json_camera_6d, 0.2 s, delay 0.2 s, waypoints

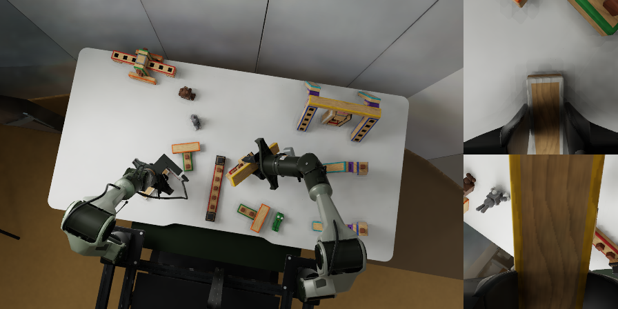R 55 25 1140, -70 -4 72, 31 89 35, 31. L -246 73 1279, 8 1 100, 76 65 -7, 31. Camera 1295, 0 -11 -99
{"right": {"position": [0.055, 0.025, 1.140], "rotation": [0.650, -0.463, 0.603, 0.306, 0.885, 0.350], "gripper": 0.031}, "left": {"position": [-0.246, 0.073, 1.279], "rotation": [0.648, -0.760, -0.043, 0.757, 0.650, -0.067], "gripper": 0.031}}

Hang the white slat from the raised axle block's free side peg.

{"right": {"position": [0.055, 0.025, 1.140], "rotation": [0.647, -0.469, 0.600, 0.311, 0.882, 0.354], "gripper": 0.000}, "left": {"position": [-0.237, 0.065, 1.256], "rotation": [0.648, -0.760, -0.043, 0.757, 0.649, -0.067], "gripper": 0.000}}
